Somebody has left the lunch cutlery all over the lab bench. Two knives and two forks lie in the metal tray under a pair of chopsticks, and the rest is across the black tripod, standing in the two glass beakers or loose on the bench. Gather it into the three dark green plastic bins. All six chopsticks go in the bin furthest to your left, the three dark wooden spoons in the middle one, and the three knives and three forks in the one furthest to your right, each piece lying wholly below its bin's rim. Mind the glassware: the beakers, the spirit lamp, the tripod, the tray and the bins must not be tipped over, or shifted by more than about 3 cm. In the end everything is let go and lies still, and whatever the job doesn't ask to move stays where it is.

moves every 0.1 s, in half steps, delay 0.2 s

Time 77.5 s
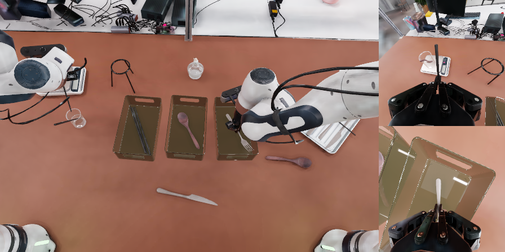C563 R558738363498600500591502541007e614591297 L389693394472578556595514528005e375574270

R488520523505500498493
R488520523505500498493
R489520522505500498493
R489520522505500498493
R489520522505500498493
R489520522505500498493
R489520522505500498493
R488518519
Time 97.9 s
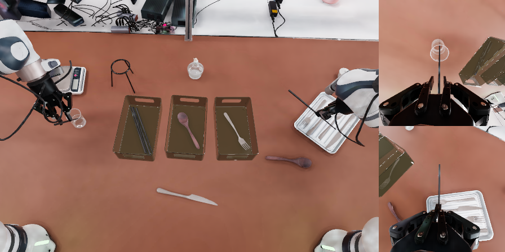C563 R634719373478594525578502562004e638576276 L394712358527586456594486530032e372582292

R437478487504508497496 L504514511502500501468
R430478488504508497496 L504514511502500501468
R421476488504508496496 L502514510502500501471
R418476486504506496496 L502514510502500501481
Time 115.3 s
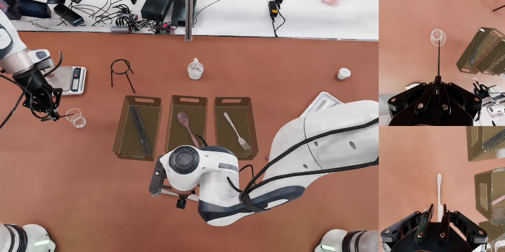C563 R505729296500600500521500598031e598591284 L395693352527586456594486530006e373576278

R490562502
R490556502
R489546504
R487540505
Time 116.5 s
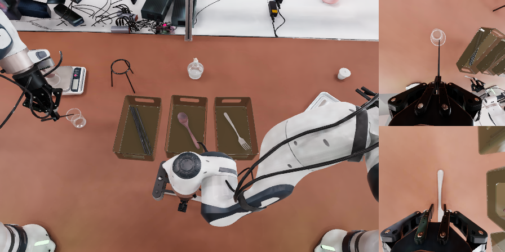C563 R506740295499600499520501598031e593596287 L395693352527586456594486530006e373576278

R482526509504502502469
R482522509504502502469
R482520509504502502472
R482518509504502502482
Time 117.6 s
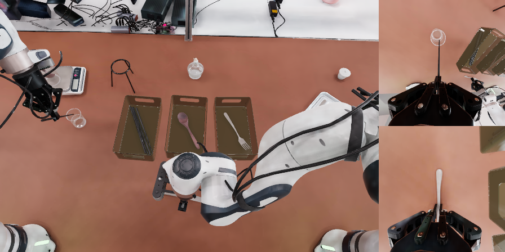C563 R505741295499600499520501598010e593597288 L395693352527586456594486530006e373576278

R498484504502500496490
R511450501501500494490
R512420499501500494490
R510390498
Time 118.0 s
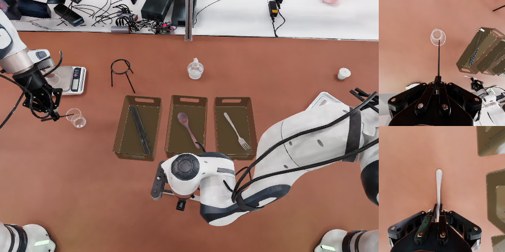C563 R504741297499600500521500598010e593596287 L395693352527586456594486530006e373576278

R512404499
R517430497
R522460495
R524478492
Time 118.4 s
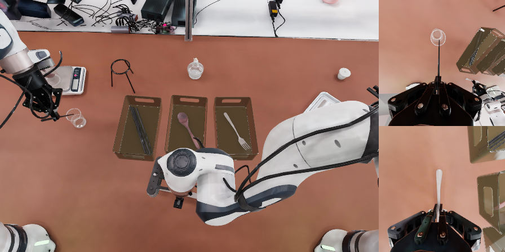C563 R502730297499600502522498598010e595593285 L395693352527586456594486530006e373576278

R524484492496498496490
R524484492
R522484491
R523484489
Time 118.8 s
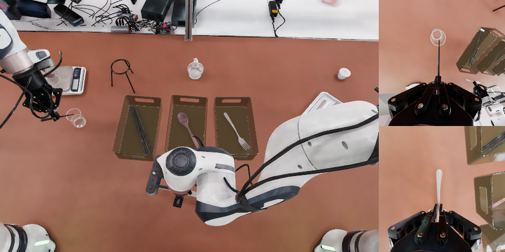C563 R502729298499600502522498597010e596592284 L395693352527586456594486530006e373576278

R523484489
R521484488
R521484488
R521484488
R521484488
R523484489
R521484493
R517486497
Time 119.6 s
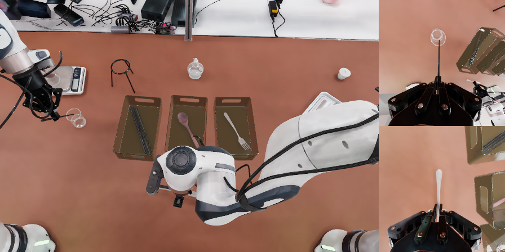C563 R503729297500600500522500598010e597592284 L395693352527586456594486530006e373576278

R514488498
R513490497
R511490496
R510490498
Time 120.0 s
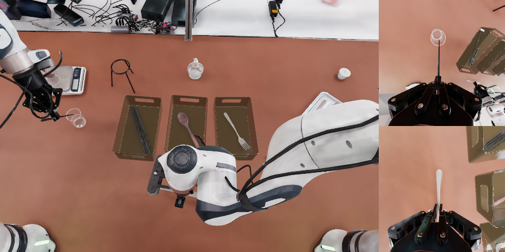C563 R504729296500600500521500598010e597591284 L395693352527586456594486530006e373576278

R509492500
R509492500
R507494499
R507494499
R507494499
R506494501
R516480517500506500490
R528466534500512500490
R539454548502516501490
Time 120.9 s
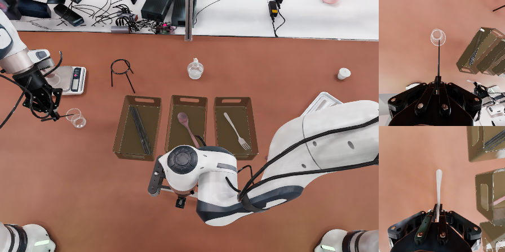C563 R504728297500600500522500598010e598590283 L395693352527586456594486530006e373576278

R545446553503520499490
R548444553503520499490 L502476501
R547446550503520499490 L504454500
R547448550503520499490 L527462504511498505494
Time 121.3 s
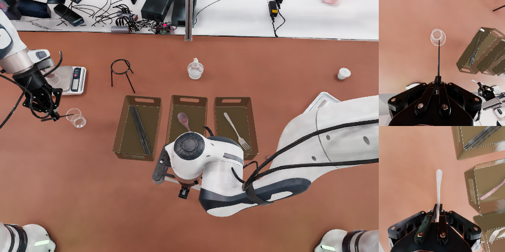C563 R509722305500600500532500595010e603587282 L395693352527586456595486530006e373575278

R547450550503522499490 L546478507521496512494
R548456553500522500490 L564500505528496516494
R549460555500522500490 L572518502533496519494
R549470558500524500490 L570528499535494520494
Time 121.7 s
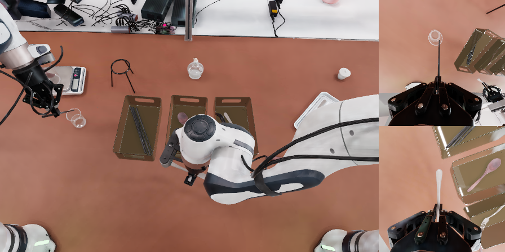C563 R515716313500600500542500591010e608583279 L400688354524588460595487529006e374575274

R550478561503524499490 L563532498535494520494
R550488561503526499490 L559532498536494518494
R551492563503528499490 L555532501536492518494
R549494562503530499490 L555530501538492519494
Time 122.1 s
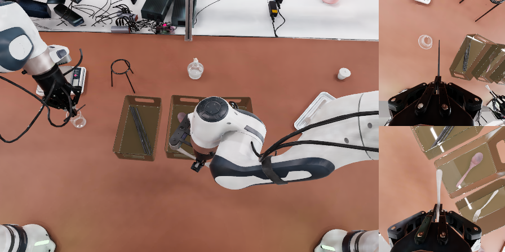C563 R522712322500600500552500585010e611581278 L413692355517595474595491529006e377573269

R549494564502530501490 L555530502538492519494
R547494563502530501490 L557528502539494517494
R546494565502530501490 L558528504537494516494
R544496564502530501490 L558528504538494514494
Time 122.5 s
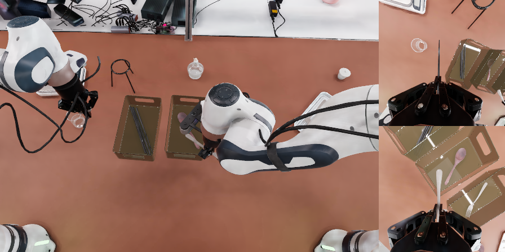C563 R529712332500600500563500578010e614581279 L423696356509599490595495529006e379573265

R543494566502530501490 L557526506538492514494
R541494567502530501490 L559528507536492513494
R538494568502530501490 L563528509536494513494
R534492571502532501490 L567532509535494511494
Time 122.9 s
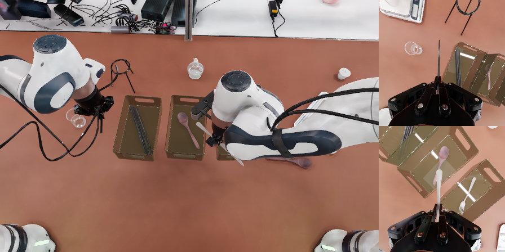C563 R537712341501600500573500568010e616581281 L433700357500600507595498531006e382573264

R534492571502532501490 L572534509533494510494
R533494572502532501490 L574536508532494507494
R533498572500530500490 L578536509532494507494
R533502572500530500490 L581538513530496506494
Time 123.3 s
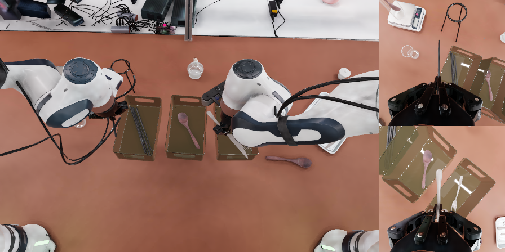C563 R544712351501600501582499557010e617581282 L441704358490596525595501533006e384574267

R532508571497530501490 L583542512528496503494
R525526566497528501490 L573554511521496502494
R520544559497524501490 L559564507516496504494
R507566544497518501490 L542574505510496503494
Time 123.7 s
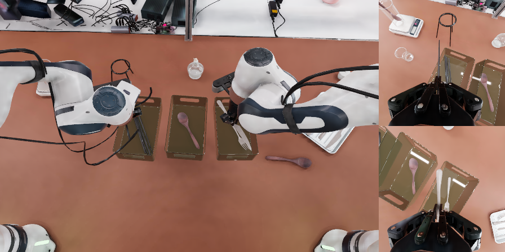C563 R551711360501600501589499546010e619582285 L451708360485590540594500534006e387576275

R496580531499512502490 L530582503504496500494
R488588525502508501490 L519586503
R487590522 L513586502
R487568522 L511566501
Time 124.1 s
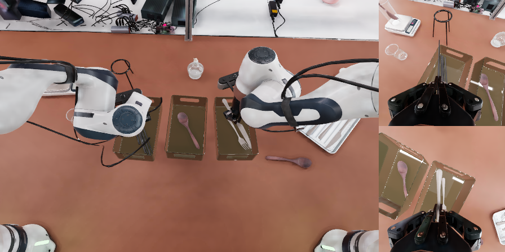C563 R554720363500600499592500540010e618585290 L455718360483588544594500535006e391581285

R487560522 L514556498
R487552522 L515548496
R487548522 L514546494
R488546521 L512546490
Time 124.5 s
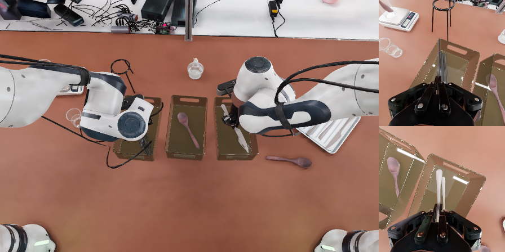C563 R554729363500600498592501539010e616589295 L455726362483588544593500536006e393585292

R489542522 L509542491
R489538522 L508536493
R489534522 L510532494
R489532522 L510526494
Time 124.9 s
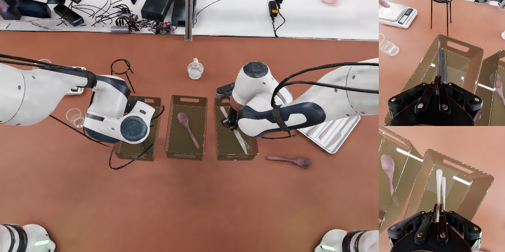C563 R554734363500600498592501539010e615591297 L455731361482588544593501536006e395587295

R489532522 L511526492
R489532522 L511526492
R490528520 L512522490
R490522520 L512516490
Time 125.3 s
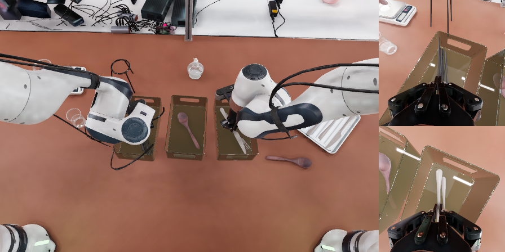C563 R554736363500600498592501539010e615593299 L455734362482588544593501536006e395588297

R490516520 L511512492
R490514520 L509508491
R490514520 L509508491
R490514515 L509508491
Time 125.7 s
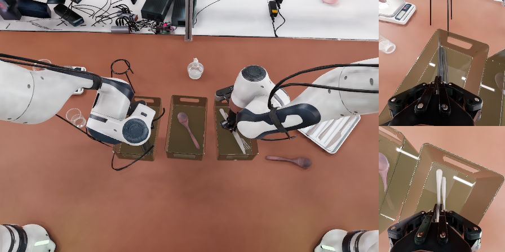C563 R553737364500600499592500539010e614593300 L455735362482588544593501536006e396589298

R494512513 L509508491
R494510513 L509508491
R496508509 L509508491
R496506507 L509506491
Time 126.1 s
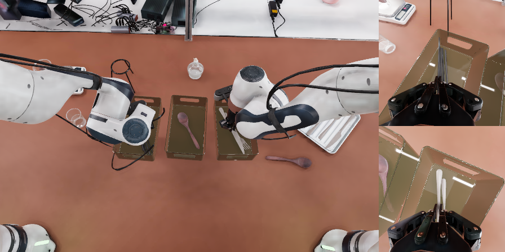C563 R553738364500600500592500539010e614594300 L455735362482588544593501536006e396589298

R496506507 L508506493
R496506507 L505504494
R497506505 L504502497
R497506505 L504502497
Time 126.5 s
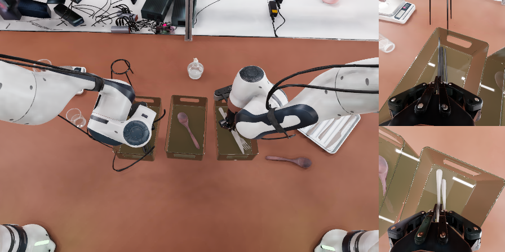C563 R553738365500600500592500539010e613594300 L456736361482588544593501536006e397589298

R499506506 L504502497
R499504506 L504500497
R499504506 L504500497
R497504505 L504500497
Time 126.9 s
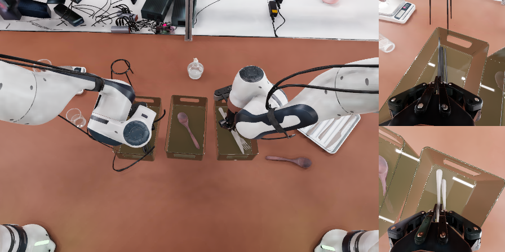C563 R553738365500600500592500539010e613594300 L456736361482588544593501536006e397590298

R497504505 L504500497
R497504505 L504500497
R497504505 L504500497
R497504505
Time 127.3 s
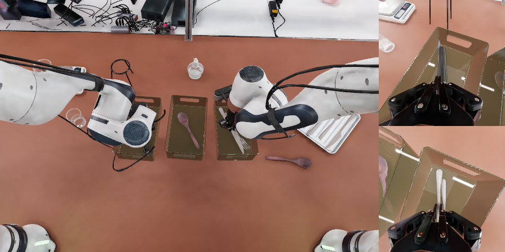C563 R553738365500600500592500539010e613594301 L456736361483588544593500536006e397590298

R497504505
R498504504
R499504502
hold
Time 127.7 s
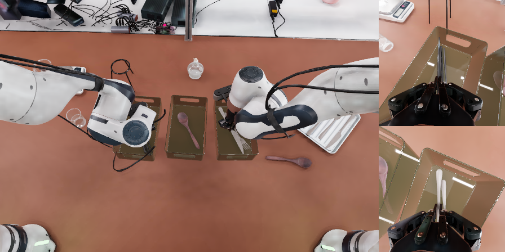C563 R552739365500600501592499539010e613595301 L457736361484588544593500536006e397590298

hold
hold
hold
hold
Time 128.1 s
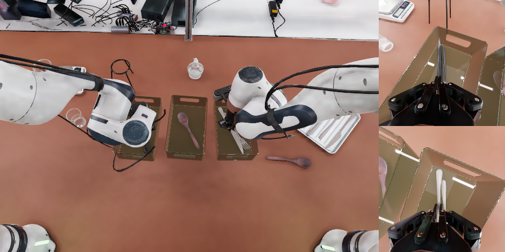C563 R552739365500600501592499539010e613595301 L457736361484588544593500536006e397590298

R501500503500500500514 L498500499500500500514
R500500500500500500514 L496500498500500500514
R500500500500500500514 L498500499500500500513
R500500500500500500505 L499500497500500500505
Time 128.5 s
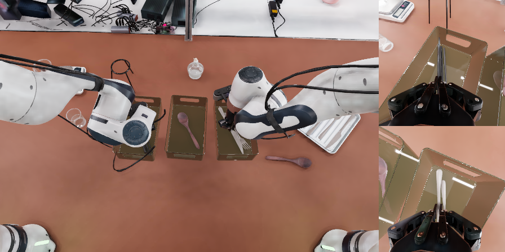C563 R552739366500600501592499538019e613595301 L457736361484588544593500536015e397590298

hold
hold
hold
hold
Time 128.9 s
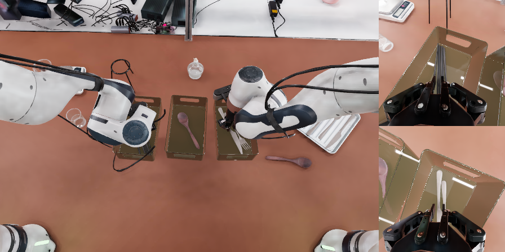C563 R552739366500600501592499539024e613595301 L457736361484588544593500536020e397590298

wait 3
R501478498 L498474499
R501454498 L500450500
R502430496 L498428499
R504412493 L495412497
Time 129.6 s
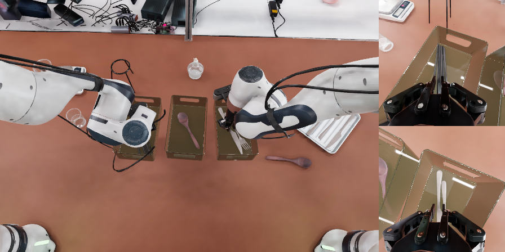C563 R552738366500600501592499538024e613594300 L457735361484588544593499536020e396588297

R508402488 L487406498
R511400483 L481406497
R528408485493504501500 L467414504495502502500
R543418485493510501500 L456420507491502500500
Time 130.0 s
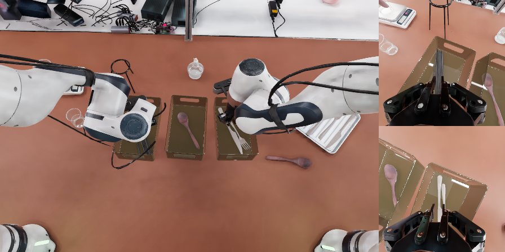C563 R551727368501600504593498538024e615590296 L458724362485588544593497536020e393584291

R562440488493516501500 L441436515487500498500
R575460488493520501500 L432448520486500497500
R585478486493522501500 L428460524483500494500
R589486486495526502500 L428468524483500494500
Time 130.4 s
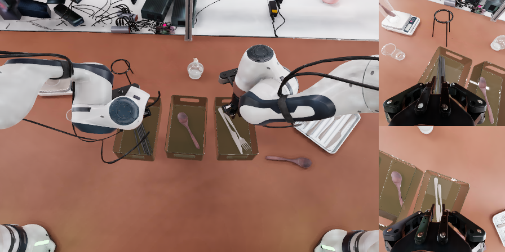C563 R557718370501600503595498531024e618586292 L452713365486590541593498537020e389579283

R589488486495528502500 L429472525481500493500
R587488487496528503500 L431472526482500491500
R583486490496530503500 L433472527482502491500
R580486491498530504500 L432472529484502492500
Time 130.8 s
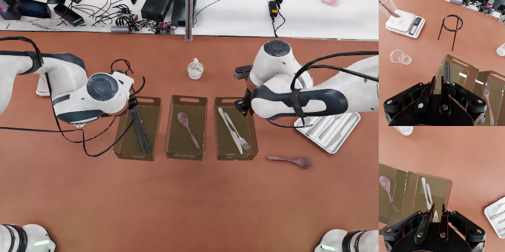C563 R569718372502600501598498518024e622584290 L442709370489594533592497540020e385577279

R580488491498530504500 L432472529484502492500
R580490492501530503500 L435472528484502492500
R578494492501530503500 L435472528482502491505
R578498492500530504500 L437470529482502491505
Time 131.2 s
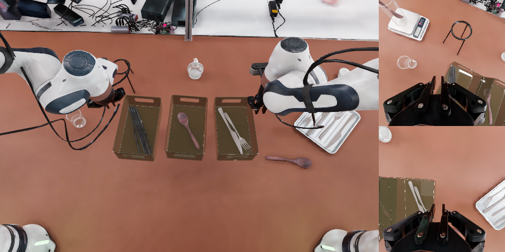C563 R581718375502600500600498504024e624583288 L432706375493596525591496541020e382576278

R576500491498530504500 L438470532481500493500
R575502493498530504500 L438470530479500494500
R574504494500530504500 L441470529477502493500
R574504494500530504500 L443470530477502493500
